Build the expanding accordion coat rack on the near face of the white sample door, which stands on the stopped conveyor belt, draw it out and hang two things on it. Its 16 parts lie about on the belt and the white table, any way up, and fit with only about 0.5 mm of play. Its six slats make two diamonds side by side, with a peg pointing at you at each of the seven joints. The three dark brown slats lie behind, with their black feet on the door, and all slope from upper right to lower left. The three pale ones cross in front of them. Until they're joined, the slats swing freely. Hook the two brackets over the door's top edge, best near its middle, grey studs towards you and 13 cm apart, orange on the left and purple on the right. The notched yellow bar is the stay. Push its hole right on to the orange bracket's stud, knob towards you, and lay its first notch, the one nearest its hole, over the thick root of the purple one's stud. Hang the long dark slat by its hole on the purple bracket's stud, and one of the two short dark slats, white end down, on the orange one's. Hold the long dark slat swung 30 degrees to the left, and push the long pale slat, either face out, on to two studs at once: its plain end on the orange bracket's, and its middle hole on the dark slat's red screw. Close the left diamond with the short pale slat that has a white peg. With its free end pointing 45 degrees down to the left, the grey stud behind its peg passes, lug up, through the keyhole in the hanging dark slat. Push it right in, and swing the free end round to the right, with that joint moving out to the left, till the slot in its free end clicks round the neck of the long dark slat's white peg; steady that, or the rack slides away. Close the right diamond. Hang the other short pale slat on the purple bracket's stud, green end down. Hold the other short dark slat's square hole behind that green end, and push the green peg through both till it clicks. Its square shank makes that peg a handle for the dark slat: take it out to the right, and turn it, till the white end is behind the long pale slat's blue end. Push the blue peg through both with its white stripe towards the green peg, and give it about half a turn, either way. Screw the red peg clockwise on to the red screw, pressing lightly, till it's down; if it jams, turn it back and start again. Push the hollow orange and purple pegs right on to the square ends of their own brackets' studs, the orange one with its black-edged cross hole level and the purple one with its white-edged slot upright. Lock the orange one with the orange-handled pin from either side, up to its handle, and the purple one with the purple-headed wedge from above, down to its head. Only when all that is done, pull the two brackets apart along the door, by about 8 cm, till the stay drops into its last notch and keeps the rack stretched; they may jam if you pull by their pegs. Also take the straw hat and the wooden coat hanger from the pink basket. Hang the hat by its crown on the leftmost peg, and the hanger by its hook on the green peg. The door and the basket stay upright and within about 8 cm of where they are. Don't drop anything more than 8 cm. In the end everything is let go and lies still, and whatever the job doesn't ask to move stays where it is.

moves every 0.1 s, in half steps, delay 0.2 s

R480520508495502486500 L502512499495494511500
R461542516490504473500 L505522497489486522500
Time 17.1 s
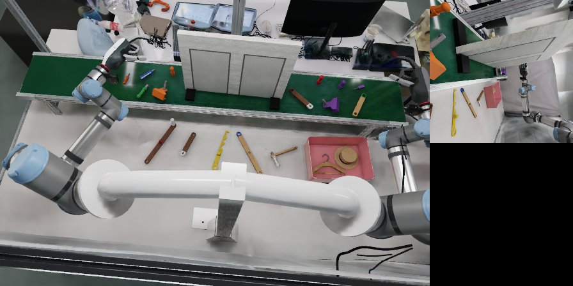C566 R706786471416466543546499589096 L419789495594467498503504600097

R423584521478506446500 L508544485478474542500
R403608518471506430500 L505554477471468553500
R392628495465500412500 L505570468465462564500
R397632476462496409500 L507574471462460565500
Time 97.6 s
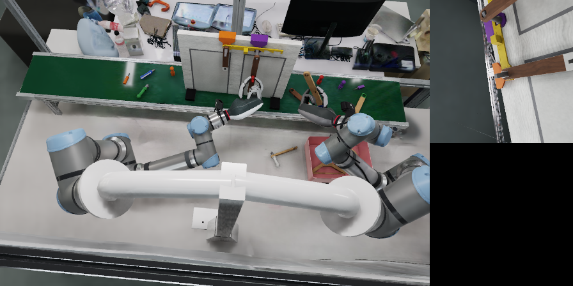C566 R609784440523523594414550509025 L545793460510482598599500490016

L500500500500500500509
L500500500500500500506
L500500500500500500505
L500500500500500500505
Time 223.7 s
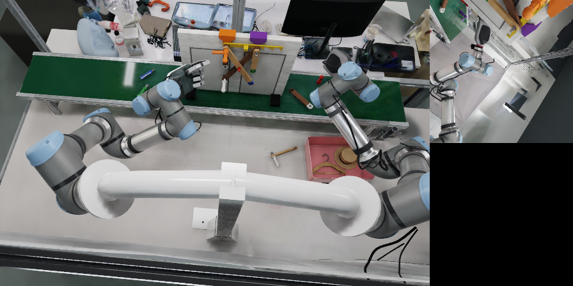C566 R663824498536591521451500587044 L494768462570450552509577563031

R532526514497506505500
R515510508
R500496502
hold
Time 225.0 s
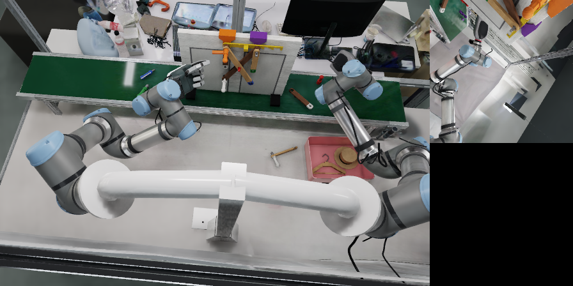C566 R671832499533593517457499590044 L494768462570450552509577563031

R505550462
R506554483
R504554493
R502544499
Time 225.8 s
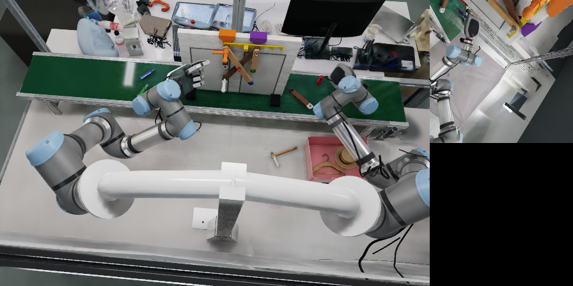C566 R672845492534593517457499590044 L494768462570450552509577563031

R501506496
R500504498
R500504498
R500504498
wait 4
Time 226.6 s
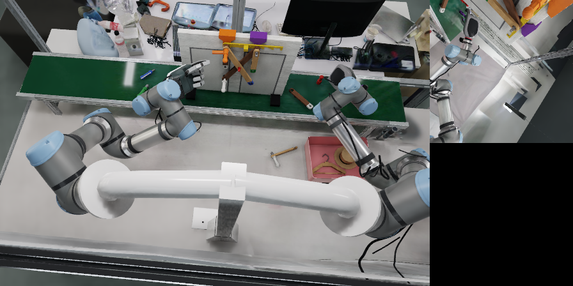C566 R673846491534593516457500590044 L494768462570450552509577563031

R500500500502500500460
R500500500502500500460
R500500500502500500479
R500498502500500500492
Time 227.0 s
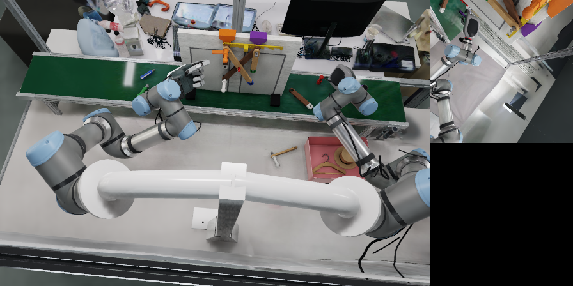C566 R673846491534593517457499590013 L494768462570450552509577563031

R498498500500500500492
R498498500500500500492
R500498500
hold
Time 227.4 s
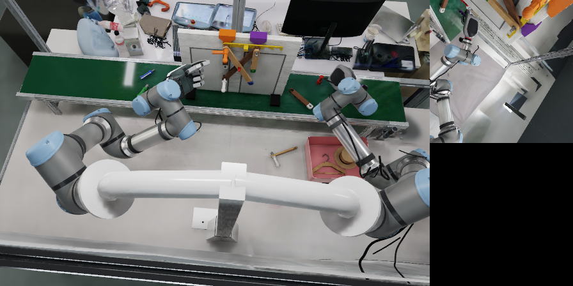C566 R672846491534593517457499590013 L494768462570450552509577563031

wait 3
R500490500
R500478500
R500456500
R498440501
R498442501
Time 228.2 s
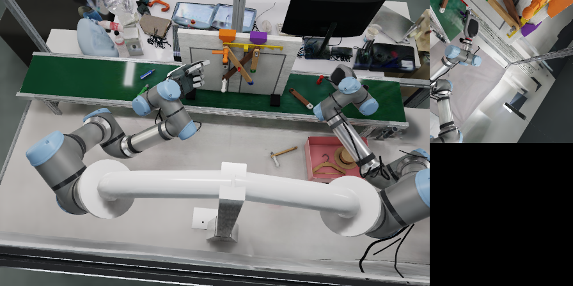C566 R673844491534593517458499591013 L494768462570450552509577563031

R498456501
R497476503
R497486503
R497494503
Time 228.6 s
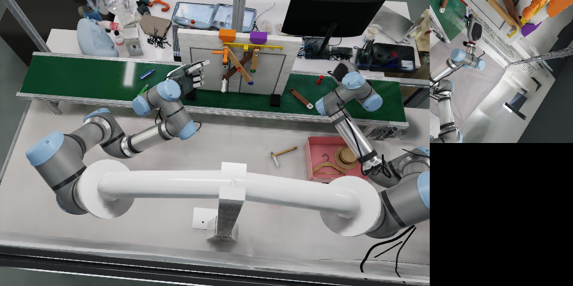C566 R673836491534593517458499591013 L494768462570450552509577563031

R498496501
R498496501
hold
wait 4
R477490495507496496492 L506488483505502505500
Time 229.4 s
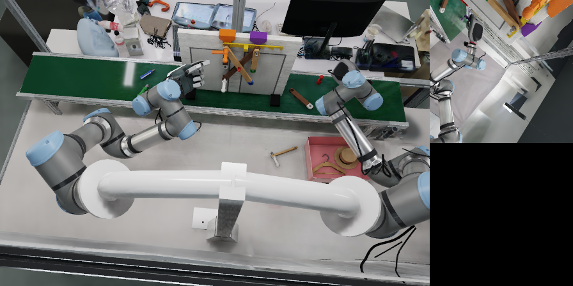C566 R673835491534593517457499590013 L494768462570450552509577563031

R454480487516492492492 L513476464510502511500
R411456467532490485492 L519430447526502519500
R393442448541490483492 L517396444542500522500
R373426435547490484492 L535370473561502529500
R380424433544490488492 L553372502568504534500
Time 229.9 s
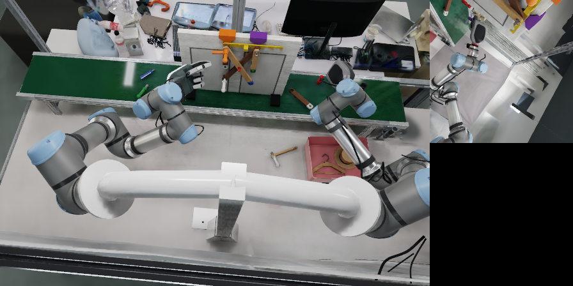C566 R659827487539585534452487587013 L496759455575451544502569573031

R373424435544490490492 L585382530574510544500
R372424439544490490492 L599390535576512551500
R367430444543490492492 L610404546577510555500
R365434444543490492492 L609408550578504553500
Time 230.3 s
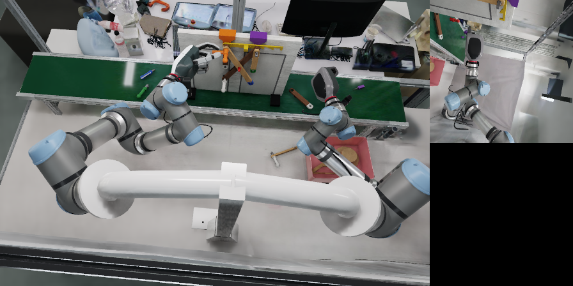C566 R636813476542569559445468577013 L509738457589457519494530595032

R361438445543490492492 L614428568569496549500
R361440445543492492492 L612444582559490545500
R362440447542494495492 L615468595543484537500
R362440447542496495492 L615482595534482531500
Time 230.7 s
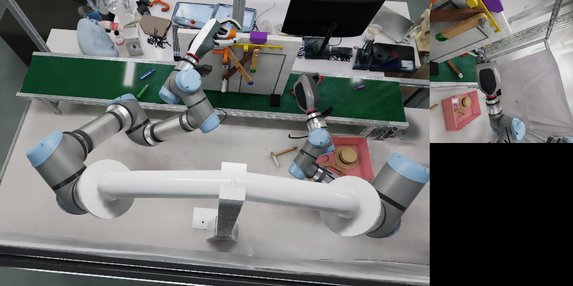C566 R611800466541548578438451562013 L529725468598483506492485598032

R364434448544498496492 L596494574521486517500
R368430449545498494492 L573496550514492511500
R369420453546498494492 L536498521507496504500
R370416457546496494492 L517498508
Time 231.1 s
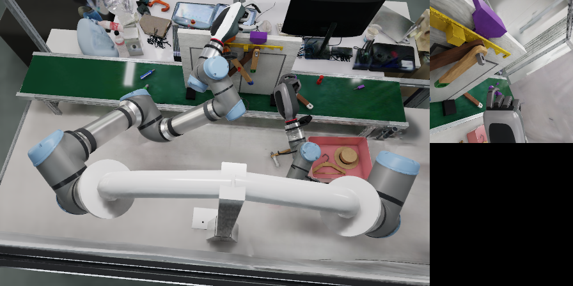C566 R587788457540523589436438545013 L547723483599495513487467594032

R367416463549496493492
R366418467547494493493
R365424471545494492493
R367426471543494494493
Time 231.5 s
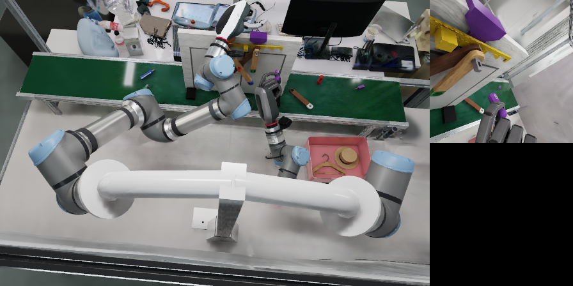C566 R563772450538494592432430523013 L549723484599496514486466593032

R402448498532496495493
R437462524521496499493
R478484542508498500493
R493494539
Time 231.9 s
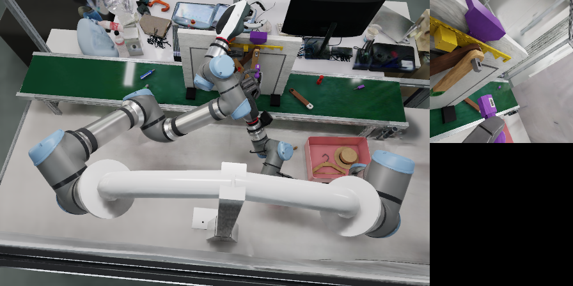C566 R545761449534473590430429506013 L549723484599496514486466593032

R503502523
R502502511
hold
hold
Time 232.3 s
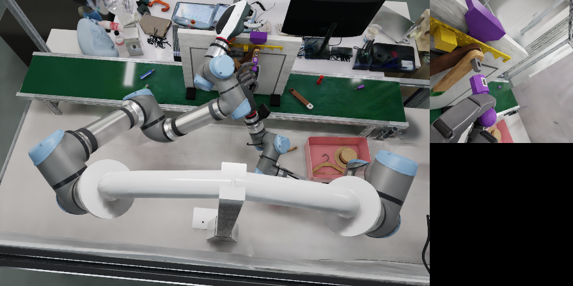C566 R544760454534472590430429505013 L549723484599496514486466593032

R503500503499496506493
R505498505500492510493
R506496508501490515493
R506496510503490513493
R505498505502494509493
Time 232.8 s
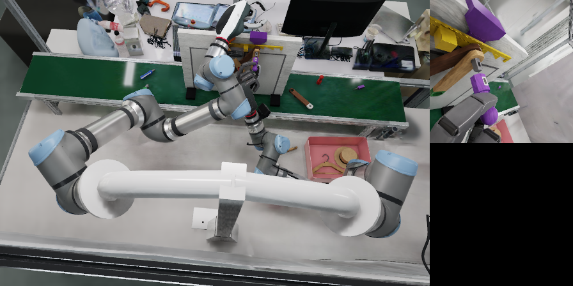C566 R544760455532474591433426502013 L549723484599496514486466593032

R503500503
hold
hold
R499500504502500499493
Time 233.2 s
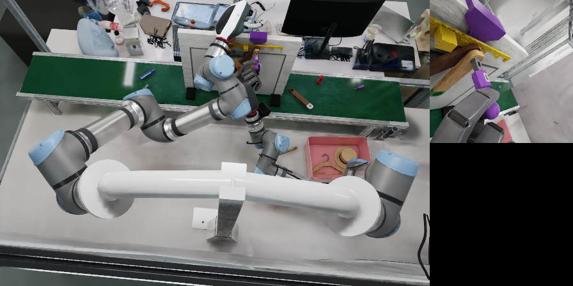C566 R545760455531474592436423499013 L549723484599496514486466593032

R501498506505500497493
R501498513
R501498515
R501500515
R501500513
R501498506
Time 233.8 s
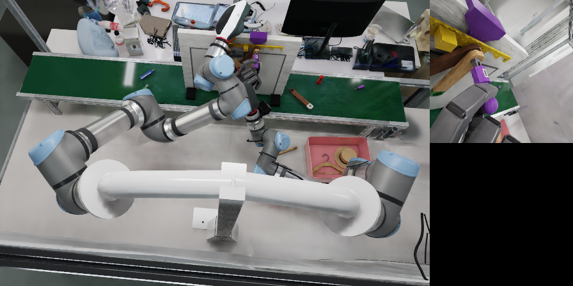C566 R545760458530472591435424498013 L549723484599496514486466593032

R499500504
hold
hold
hold
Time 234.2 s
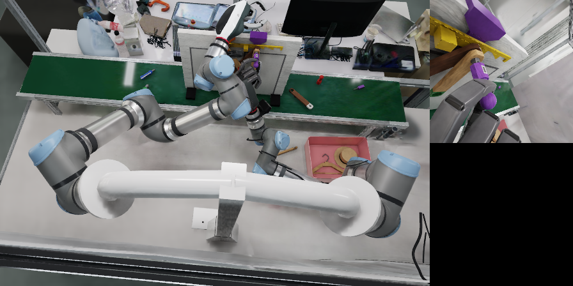C566 R545760459530472591435424498013 L549723484599496514486466593032

R501500504
R500500508500500498493
R503500515
R501500521
R504500519
R502500517
R502500509
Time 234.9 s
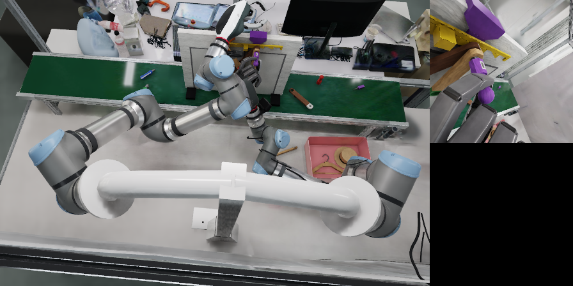C566 R545760461530471591435424498013 L549723484599496514486466593032

R501500506
hold
hold
hold
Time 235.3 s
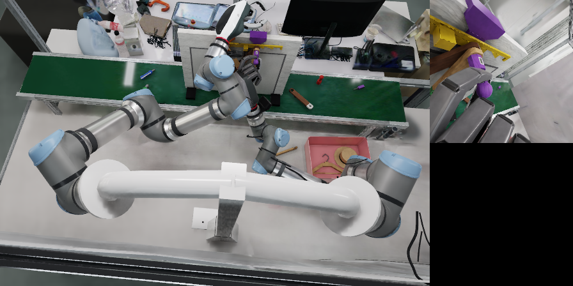C566 R545760462530471591434424498013 L549723484599496514486466593032

hold
R502500500500500498540
R502500500500500498540
R500500500500500498537
R500500498500500500517
R500500498500500500510
R500500498500500500505
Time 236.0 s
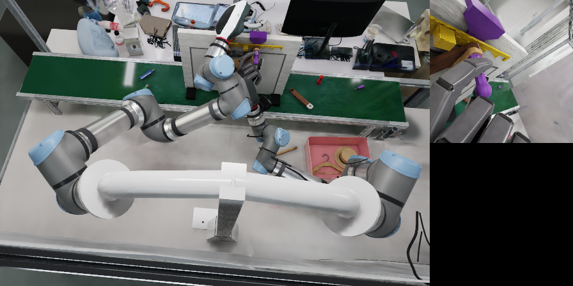C566 R545759463530471591434425498048 L549723484599496514486466593032

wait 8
R498500489
R498500481
R495500458
R495502441
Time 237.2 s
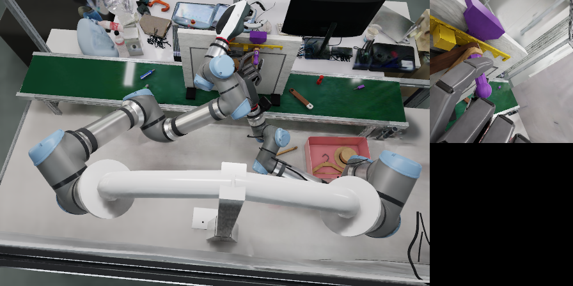C566 R545759461530471591434425498049 L549723484599496514486466593032

R496502439
R497502452
R499500477
R500500490
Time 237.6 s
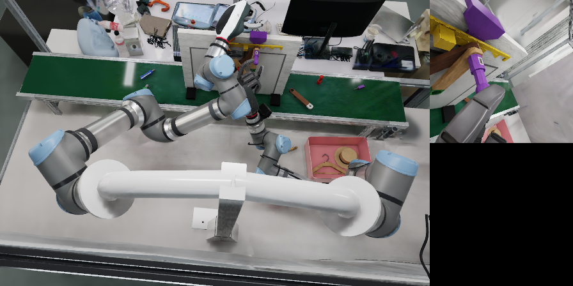C566 R545760451530471591434425498049 L549723484599496514486466593032

hold
hold
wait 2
R522492501495496505479
R545486502490494508479
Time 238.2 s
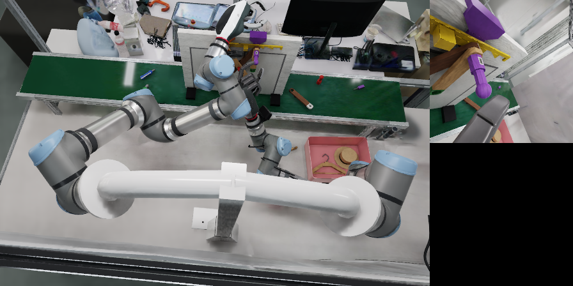C566 R545760450530471591434425498050 L549723484599496514486466593032

R594488503476488517490
R622496506464486520500
R643522513452484522500
R637546520446486518500
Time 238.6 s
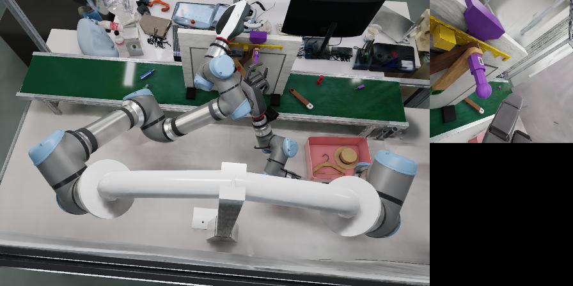C566 R558758450526485596441420504031 L549723484599496514486466593032

R631572529445488514500
R622582533446490510500
R620590540449492507500
R618588540451494507500
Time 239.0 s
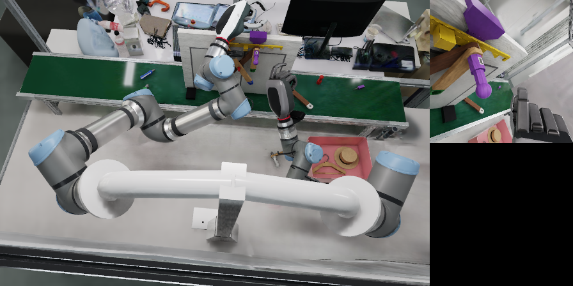C566 R582769455518520596447419526031 L549723484599496514486466593032

R624584539453496507500
R625578537455496506500
R629576536455496508500
R628574534455498508500
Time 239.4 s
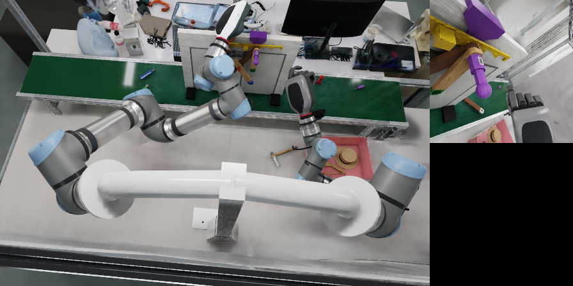C566 R603784462513549586449429548031 L549723484599496514486466593032

R630578531453500509500
R631578529452500511500
R631582527450498513500
R629584526449498515500
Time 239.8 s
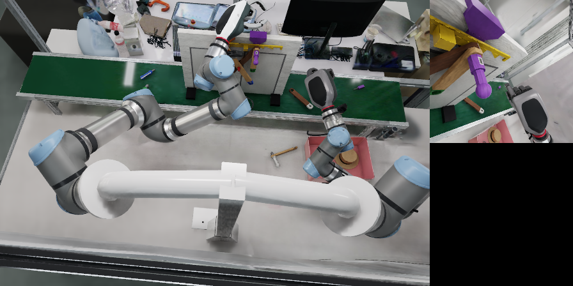C566 R626798467509572569452443566031 L549723484599496514486466593032

R627586528449496515500
R624588531451496515500
R622584539453494516500
R621582543456494514500
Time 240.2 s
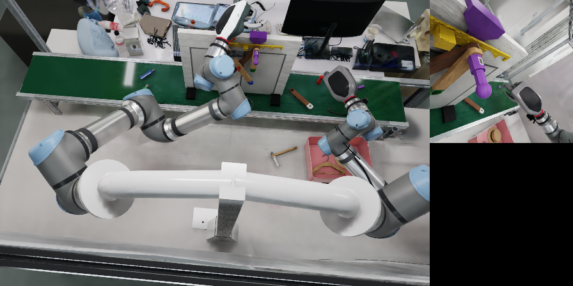C566 R650814472500590543455462581031 L549723484599496514486466593032

R622578549458494513500
R621576553460496513500
R620574557460498513500
R622572557459500515500
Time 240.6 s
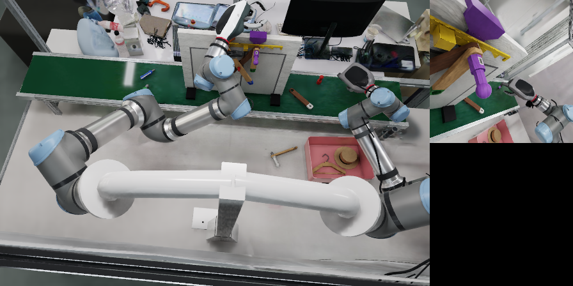C566 R672829480491598516454481587031 L549723484599496514486466593032

R621568553459502517500
R621562547457506519500
R592544530466506515500
R564526517473506512500
